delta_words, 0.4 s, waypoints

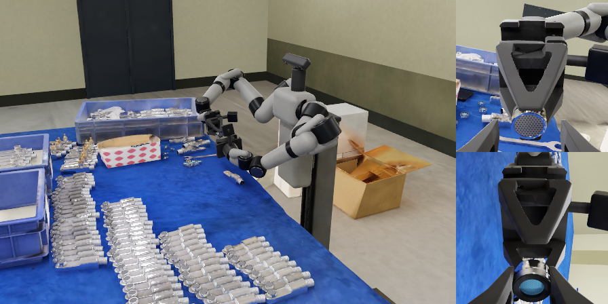R -33 574 1797, 33 26 -91, -8 -95 -30, 22. L -24 579 1771, -33 -26 91, 94 -17 30, 39. Camera 780, 0 34 94, 100 0 0

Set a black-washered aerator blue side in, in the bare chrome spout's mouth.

R close 12 L left 3 up 1 away 8 tipaway 0 open 1
